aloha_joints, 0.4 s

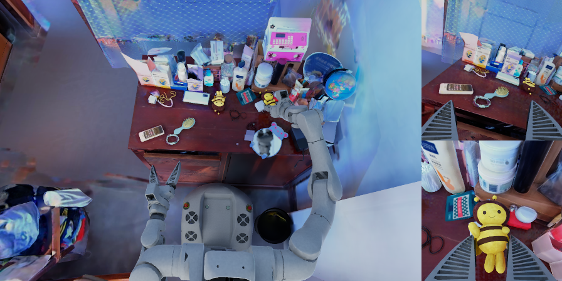R joints -19 -37 -34 -78 59 -73 -10, 734 -244 93, 57 15 -81, 27 -96 1, 54. L joints 140 -16 -10 -168 -16 31 -11, 361 264 179, 94 0 -35, 11 -96 27, 119. Camera 77 51 1323, 34 1 -94, 4 -100 0
[2.446, -0.287, -0.179, -2.928, -0.278, 0.540, -0.193, 0.99, -0.334, -0.644, -0.588, -1.359, 1.037, -1.268, -0.168, 0.45]

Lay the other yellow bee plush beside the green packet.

[2.446, -0.287, -0.179, -2.928, -0.278, 0.540, -0.193, 0.99, -0.373, -0.218, -0.475, -1.229, 1.235, -1.219, -0.842, 0.41]
